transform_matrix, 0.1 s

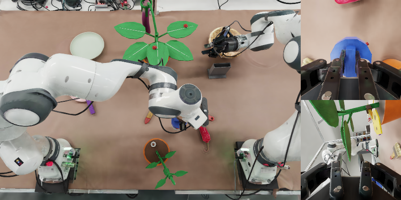R 500 -261 233, -29 95 12, -21 5 -98, 36. L 139 -125 173, 2 -9 -100, -100 2 -2, 15. Camera -84 17 1053, 35 1 -94, 0 -100 -1
right matrix: 0.933 -0.214 -0.291 0.500 0.308 0.054 0.950 -0.261 -0.188 -0.975 0.116 0.233; gripper: 0.036
left matrix: -0.026 -0.999 0.021 0.139 -0.995 0.024 -0.093 -0.125 0.093 -0.024 -0.995 0.173; gripper: 0.015

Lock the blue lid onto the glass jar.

right matrix: 0.960 -0.103 -0.260 0.523 0.265 0.035 0.964 -0.235 -0.090 -0.994 0.061 0.194; gripper: 0.035
left matrix: 0.000 -1.000 0.018 0.130 -0.999 -0.001 -0.041 -0.120 0.041 -0.018 -0.999 0.136; gripper: 0.000
